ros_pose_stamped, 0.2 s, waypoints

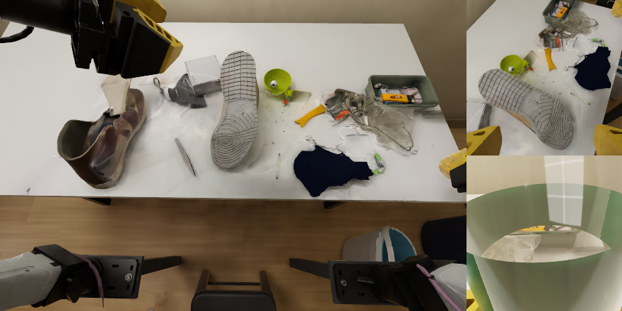R 241 -494 113, 99 11 -12, 11 -99 -4, 56. L 288 88 362, 34 -74 -59, -90 -43 1, 59. Camera 57 2 542, 39 1 -92, 2 -100 -1
right_pose: {position: {x: 0.2415, y: -0.4937, z: 0.1127}, orientation: {x: -0.749, y: -0.027, z: -0.661, w: 0.050}}
right_gripper: {position: 0.0557}
left_pose: {position: {x: 0.2876, y: 0.0880, z: 0.3624}, orientation: {x: 0.754, y: -0.475, z: 0.381, w: 0.248}}
left_gripper: {position: 0.0591}

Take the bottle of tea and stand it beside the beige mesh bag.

right_pose: {position: {x: 0.2396, y: -0.4930, z: 0.0896}, orientation: {x: -0.744, y: -0.038, z: -0.665, w: 0.052}}
right_gripper: {position: 0.0505}
left_gripper: {position: 0.0605}
